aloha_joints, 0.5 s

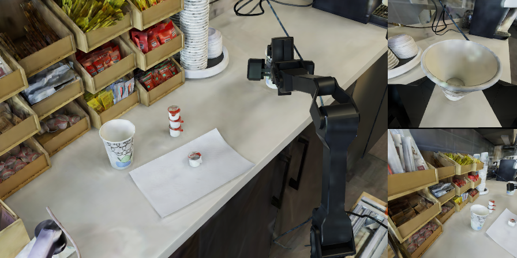R joints -38 112 80 5 14 6, 423 -382 92, 54 -73 -43, -80 -60 2, 74. Camera -169 641 868, 50 -55 -66, -74 -67 0
[-0.662, 1.948, 1.403, 0.087, 0.246, 0.107, 0.86]

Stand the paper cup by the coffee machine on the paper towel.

[-0.411, 1.483, 0.963, 0.077, 0.135, 0.056, 0.86]
